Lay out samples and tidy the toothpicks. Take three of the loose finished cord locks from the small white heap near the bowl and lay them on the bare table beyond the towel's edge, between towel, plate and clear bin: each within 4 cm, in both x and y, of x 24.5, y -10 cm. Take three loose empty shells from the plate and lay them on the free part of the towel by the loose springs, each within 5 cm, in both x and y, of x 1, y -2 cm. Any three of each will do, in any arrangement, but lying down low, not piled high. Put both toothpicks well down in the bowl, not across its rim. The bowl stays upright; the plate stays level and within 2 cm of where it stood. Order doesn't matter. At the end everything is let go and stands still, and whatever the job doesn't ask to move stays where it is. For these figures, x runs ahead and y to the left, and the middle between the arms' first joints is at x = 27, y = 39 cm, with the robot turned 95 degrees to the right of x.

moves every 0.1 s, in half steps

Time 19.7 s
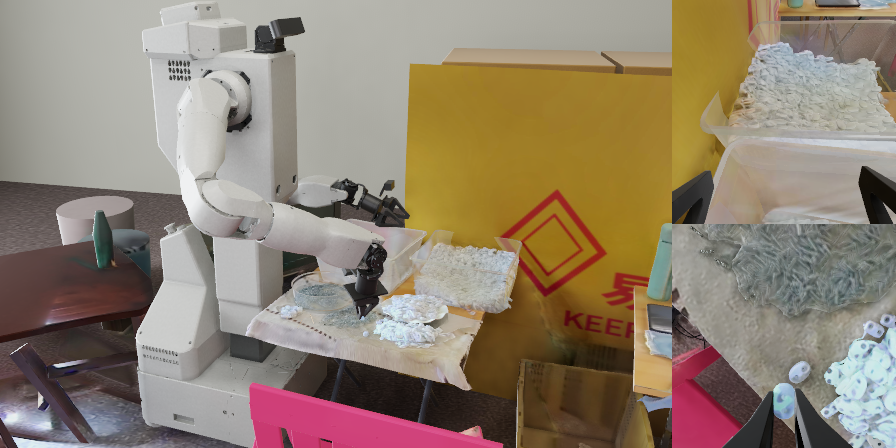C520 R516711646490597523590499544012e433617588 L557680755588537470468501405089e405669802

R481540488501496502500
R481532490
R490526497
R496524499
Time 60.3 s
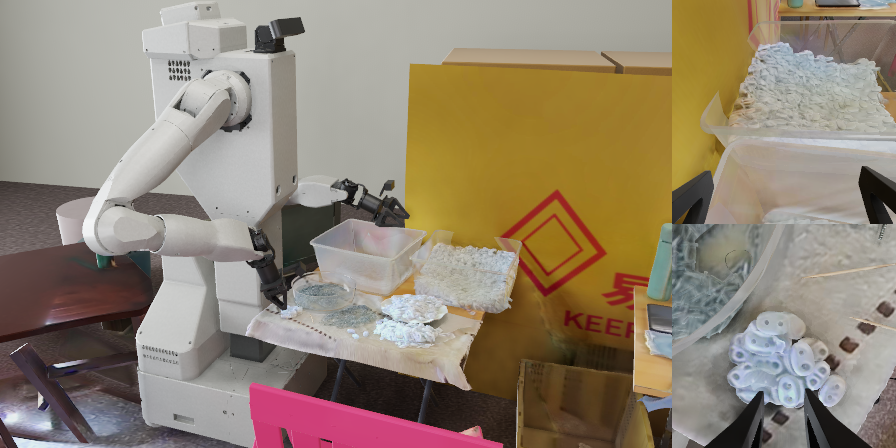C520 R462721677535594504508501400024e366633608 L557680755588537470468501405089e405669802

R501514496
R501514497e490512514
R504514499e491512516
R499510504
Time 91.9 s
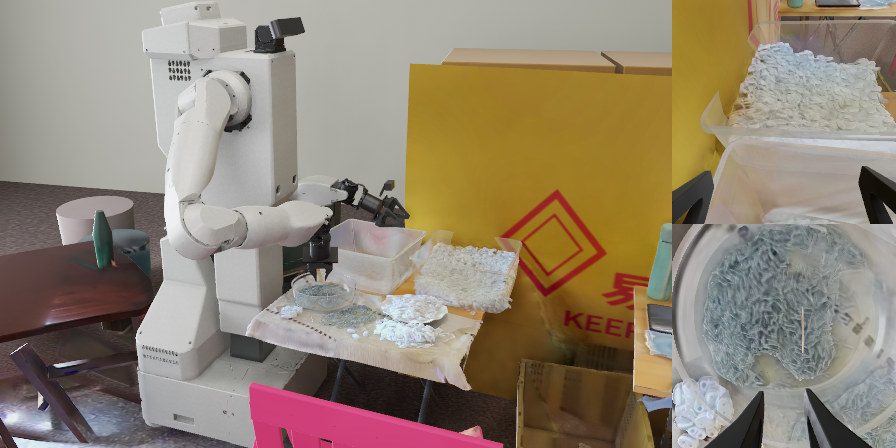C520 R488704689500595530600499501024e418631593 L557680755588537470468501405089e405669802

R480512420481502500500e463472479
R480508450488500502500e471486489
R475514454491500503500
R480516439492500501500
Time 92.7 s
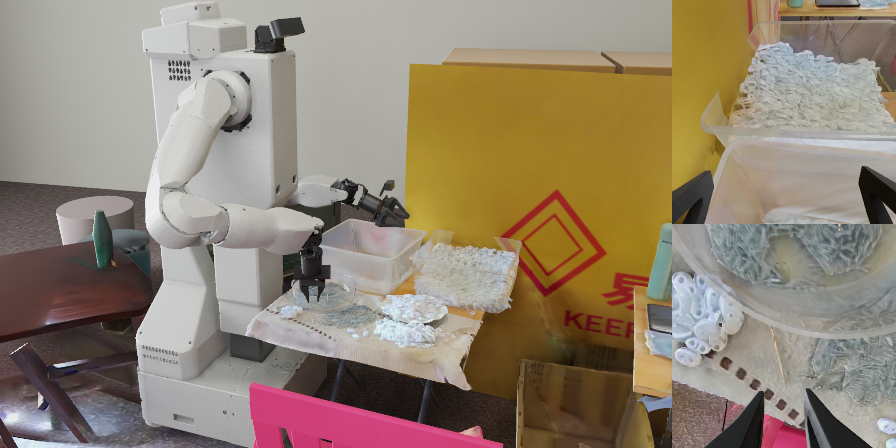C520 R483711668501599513600499501024e409623589 L557680755588537470468501405089e405669802

R493540498484500502500
R499520504492500501500e503524514
R503514501496500499500e498522511
R498520501496502501500
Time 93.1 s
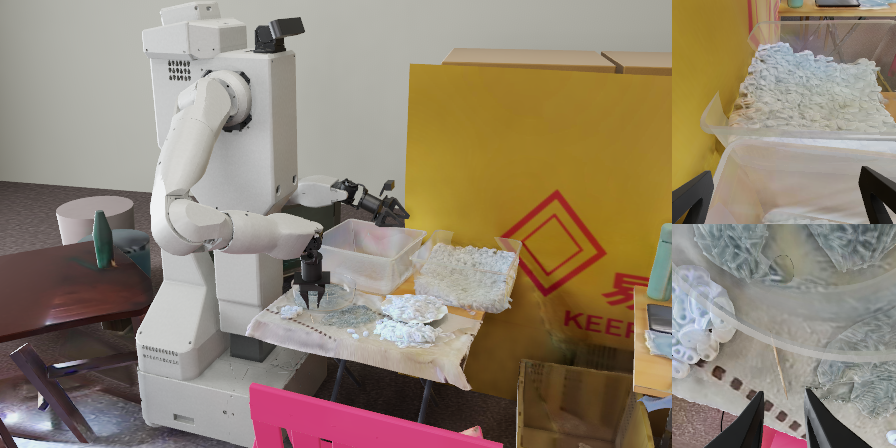C520 R483716668501600507600499501024e410628591 L557680755588537470468501405089e405669802

R493524498494502502500
R496520501
R497516503496500501500
R498510501
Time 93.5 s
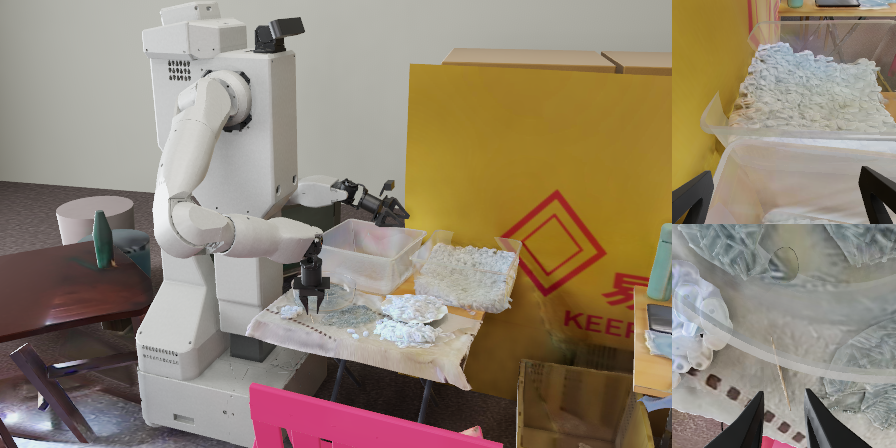C520 R483720668501600504600499501024e411630592 L557680755588537470468501405089e405669802

R498510501
R499512498e488514508
R497512499e486516509
R489510506
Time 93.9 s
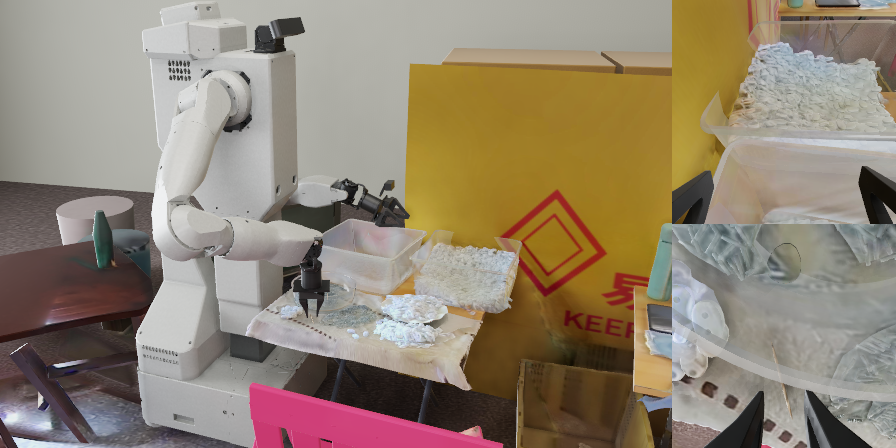C520 R482722668501600503600499501024e410632594 L557680755588537470468501405089e405669802

R493502505
hold
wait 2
R499506498
R501512497
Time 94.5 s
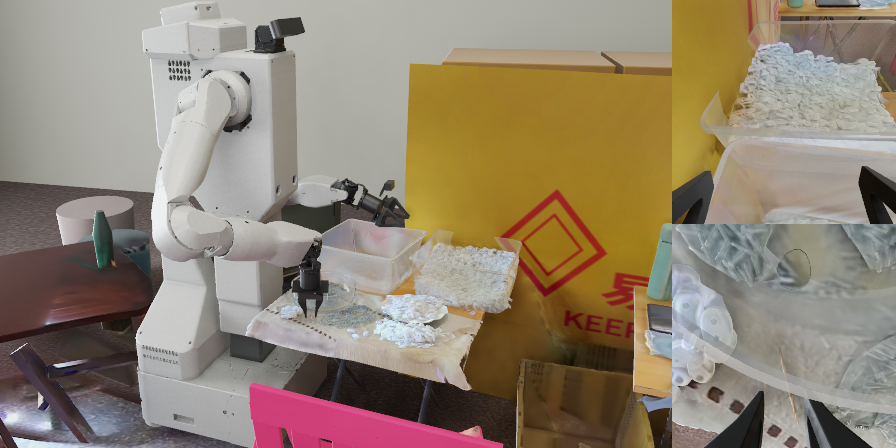C520 R481723668500600503600500501024e410632594 L557680755588537470468501405089e405669802

R501512497
R503508501
R501506502
R501508502
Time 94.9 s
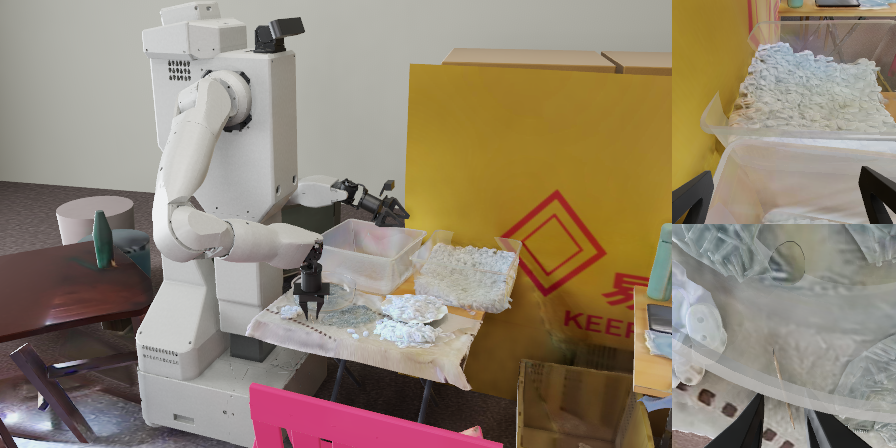C520 R482724668500600503600500501024e410633594 L557680755588537470468501405089e405669802

R501508502e488512508
R501508502e487514511
R493512505
R495508504
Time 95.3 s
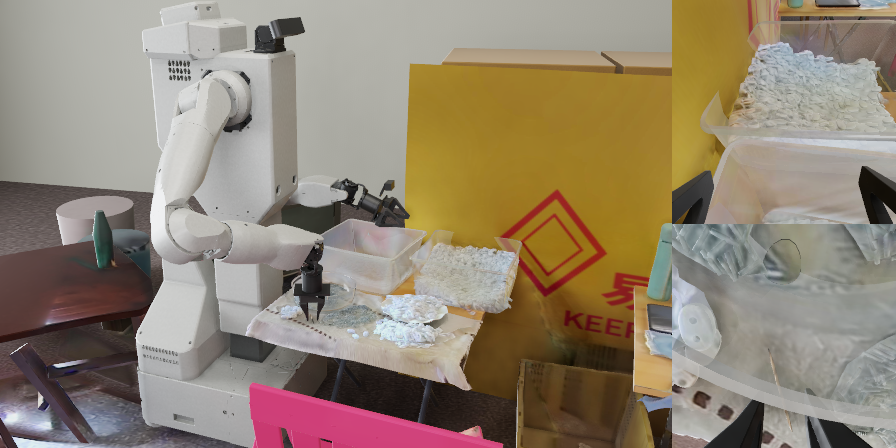C520 R483725668500600503600500501025e408634595 L557680755588537470468501405089e405669802

R499506503
R499506503
R499506503
R499506503
R499506503
R499506503
R499506503
R499506503500500500475
R499506503500500500475
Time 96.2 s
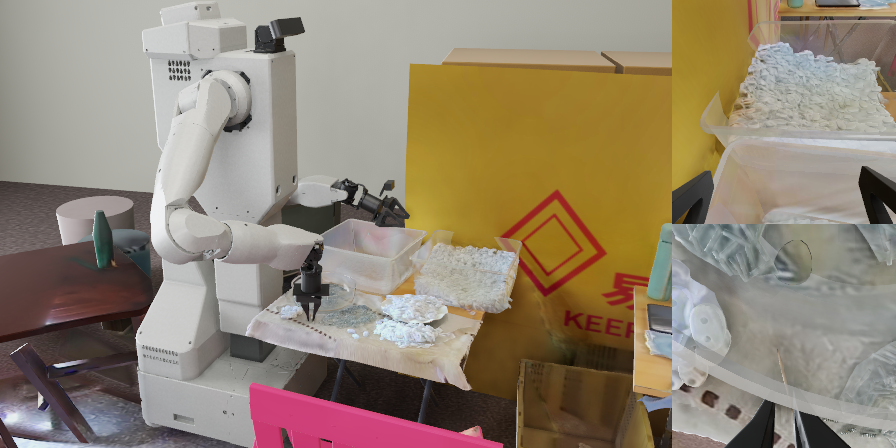C520 R481725668498600503600502501006e408634595 L557680755588537470468501405089e405669802

R507506502501500496489
R511506500502500493500
R499506498
R495504498
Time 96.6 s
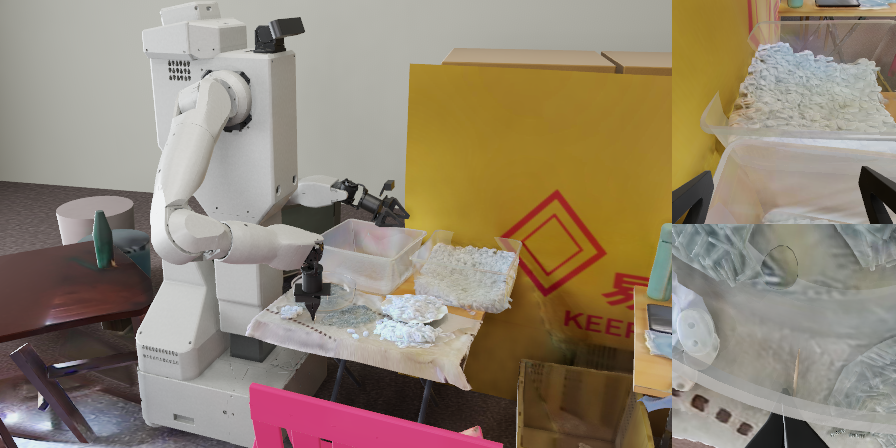C520 R483725668501600504600499501000e408634596 L557680755588537470468501405089e405669802

R495496498
R495486498
R496474499
R497466497503500501500
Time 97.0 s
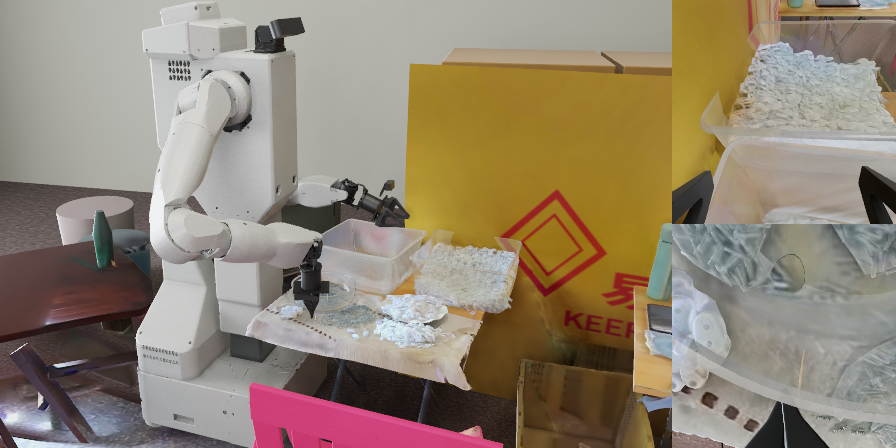C520 R482723669500600505600499502000e408633595 L557680755588537470468501405089e405669802

R496458495505500502500
R495454493507500502500
R502468493e485490495
R500486494e489500500
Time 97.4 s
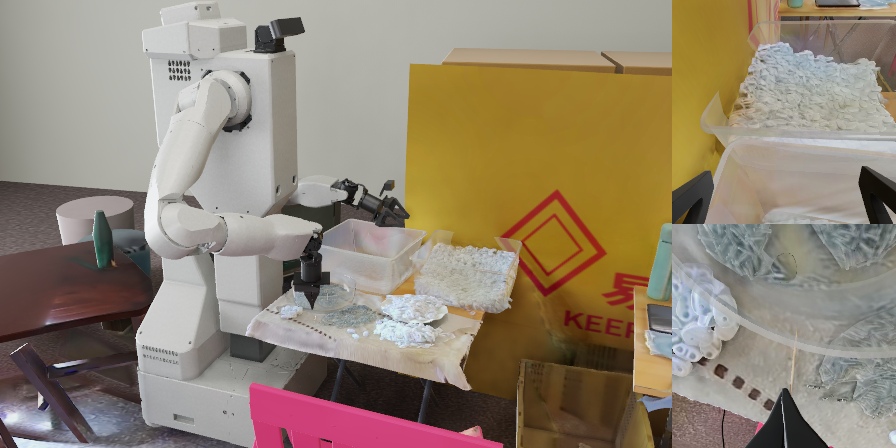C520 R484715668502600508600498501000e406630593 L557680755588537470468501405089e405669802

R492500501
R485504505
R491502503
R496498501
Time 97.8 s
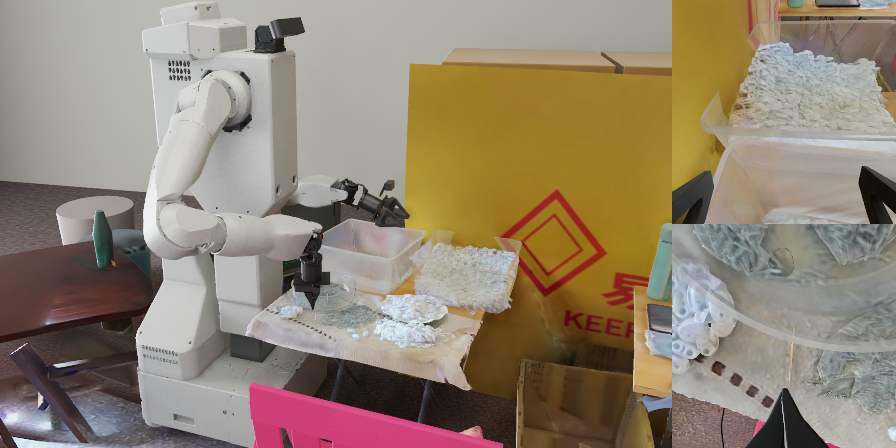C520 R483715668501600508600499501000e405631593 L557680755588537470468501405089e405669802

hold
hold
hold
R505506502496506501521
R510514505492512501521
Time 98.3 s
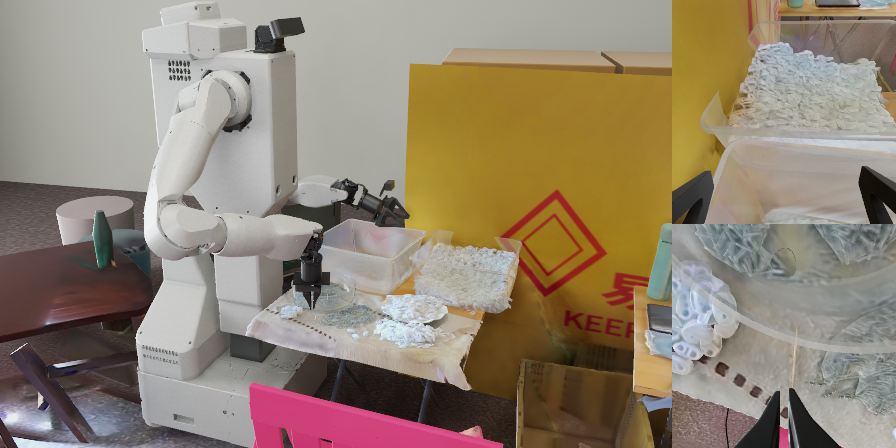C520 R483716668500600506600500498012e406632594 L557680755588537470468501405089e405669802

R512524509491510499516
R509528507494506500500
R505520502496504501500
R503516497e491520516
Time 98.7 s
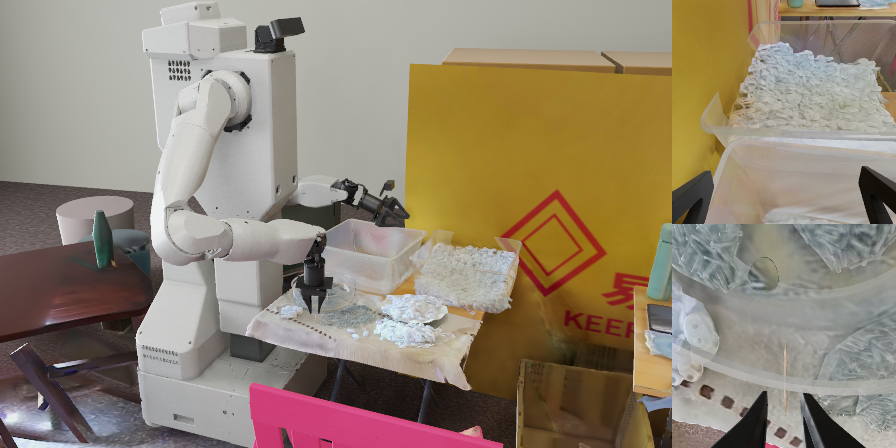C520 R484720669500600503600500495020e408636597 L557680755588537470468501405089e405669802

R499518498e485522516
R492522503
R492518503
R500512500
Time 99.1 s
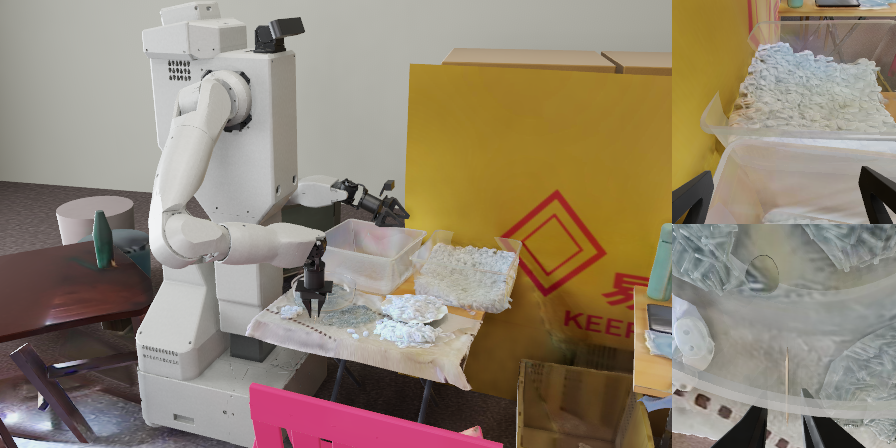C520 R484723669500600503600501494020e406638599 L557680755588537470468501405089e405669802

R502510499
R500510500e488514513
R500508500e484516514
R492512503
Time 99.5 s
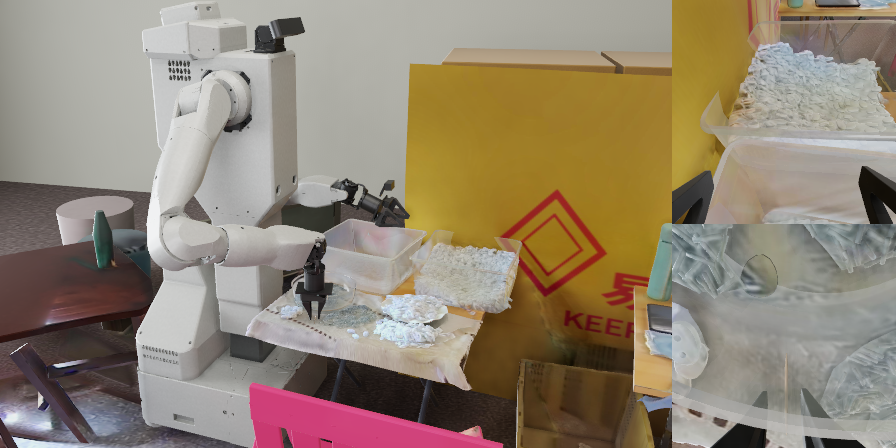C520 R484724669500600502600500494020e405640600 L557680755588537470468501405089e405669802

R494510502
R499510498
R501508497
R503506497e492508507
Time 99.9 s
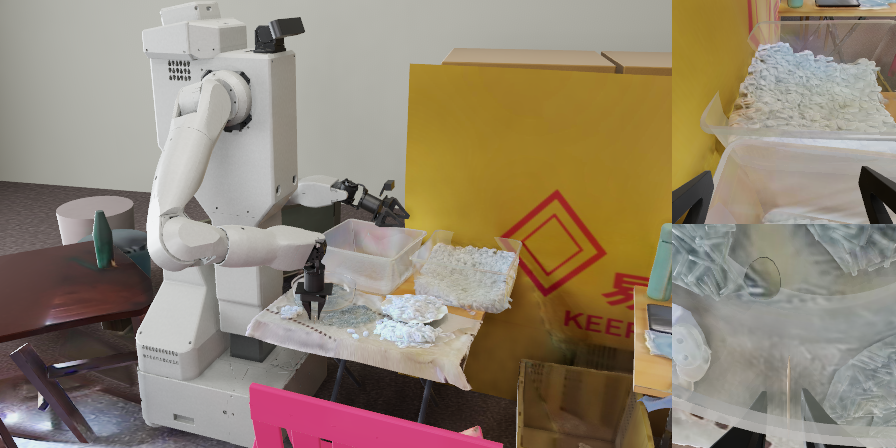C520 R484725669499600503600501494021e404641601 L557680755588537470468501405089e405669802

R503506497e492508507
R496510499
R505504496
R505504496
R505504496
R503504497
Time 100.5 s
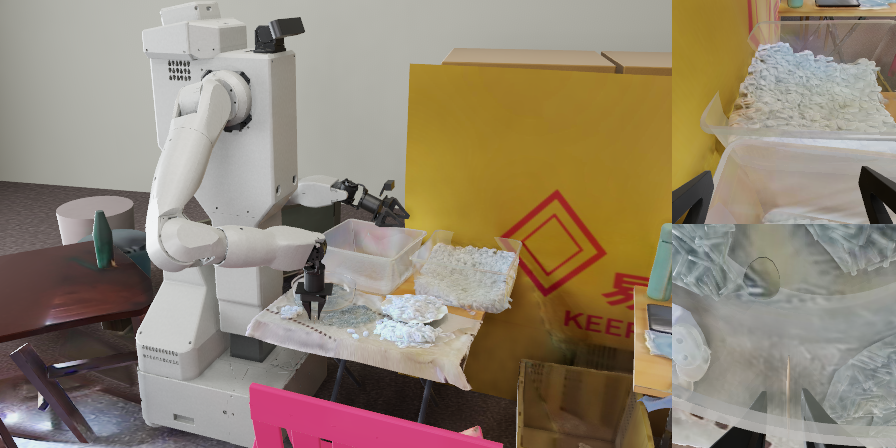C520 R484725669499600503600501494021e404641601 L557680755588537470468501405089e405669802

R503504497497500497479
R505504496497500497479
R511504496498500494493
R515502495497500492500
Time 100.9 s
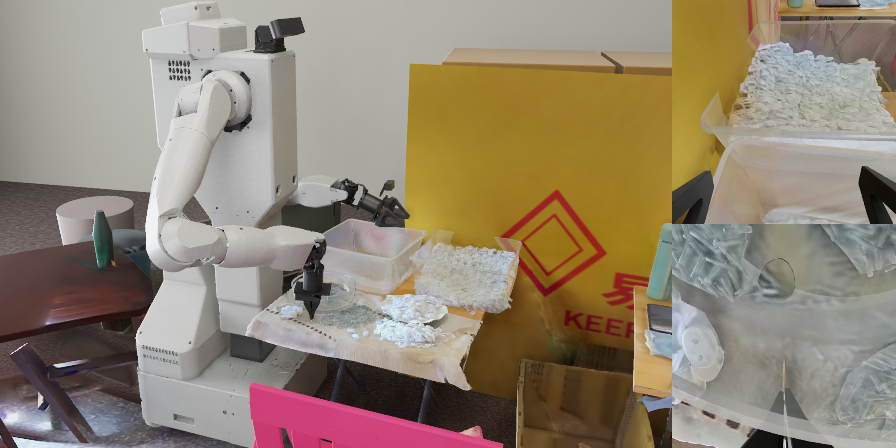C520 R482725670497600503600504494001e404641601 L557680755588537470468501405089e405669802

R513502495497500492500
R513502493497500492500
R513492493498500494500
R513484495
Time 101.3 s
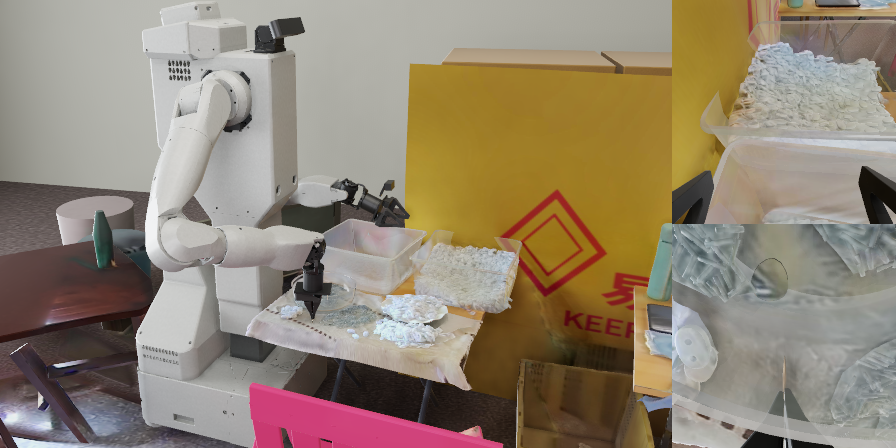C520 R483725669499600502600501494001e403641601 L557680755588537470468501405089e405669802

R509472495501500497500
R501464497504500501500
R497454497506500500500e481490494
R500448494506500500500e479490495
